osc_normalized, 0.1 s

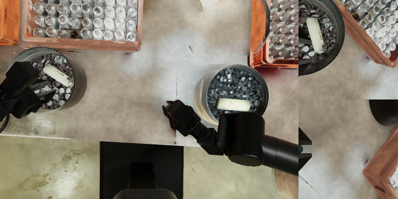R 261 -83 124, 39 44 -81, 74 -67 -1, 15. L 317 289 230, 27 -30 -91, -74 -67 0, 26. Camera 301 15 867, -2 -4 -100, 1 -100 4

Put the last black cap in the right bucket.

[0.004, -0.055, 0.072, 0.013, -0.009, -0.106, 0.83, 0.000, 0.000, 0.000, 0.000, 0.000, 0.000, 0.51]
